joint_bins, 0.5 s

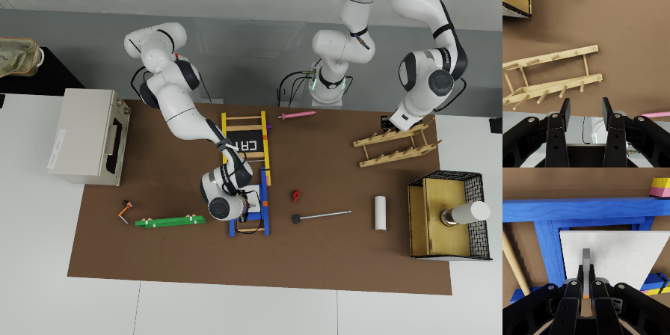R joints 18 53 13 -58 8 106 111, 651 13 54, -17 22 -96, -98 -8 15, 8. L joints -15 -30 26 -126 14 97 6, 385 536 294, 0 0 -100, 6 -100 0, 43. Camera 875 42 1449, -27 -1 -96, -4 100 0

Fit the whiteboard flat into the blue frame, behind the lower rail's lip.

128 128 128 123 128 133 127 0 128 128 128 128 128 128 128 124
